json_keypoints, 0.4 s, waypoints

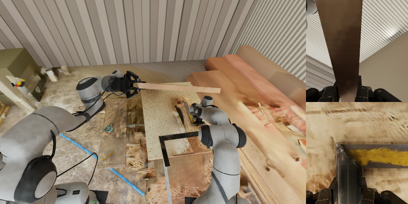R 686 -475 33, -5 -1 -100, 99 12 -5, 37. L 402 21 729, -32 -90 29, 64 2 77, 25. Camera -49 -44 1112, 68 2 -74, 6 -100 2
{"right": {"points": [691.2, -473.9, 152.4, 657.2, -478.0, 33.9, 713.9, -471.2, 31.2]}, "left": {"points": [440.4, 129.0, 694.4, 416.4, 21.3, 746.7, 387.7, 20.2, 711.9]}}

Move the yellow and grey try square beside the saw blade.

{"right": {"points": [694.3, -476.2, 150.5, 647.6, -480.1, 32.9, 727.8, -469.7, 28.6]}, "left": {"points": [448.4, 135.0, 716.1, 417.9, 29.0, 764.3, 405.1, 27.5, 748.9]}}
